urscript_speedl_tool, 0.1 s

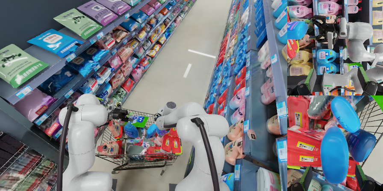R 213 1165 596, 0 100 5, -19 -5 98, 88. L -66 1015 587, 99 0 -14, 0 -100 0, 88. Camera 2151, 1 78 63, 100 -2 0

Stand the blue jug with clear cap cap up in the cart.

speedl(in_tool([0.003, 0.001, 0.062, 0.00, 0.00, 0.00]), a=5) # right
rq_move(0) # right
speedl(in_tool([0.000, 0.000, 0.000, 0.00, 0.00, 0.00]), a=5) # left
rq_move(0) # left
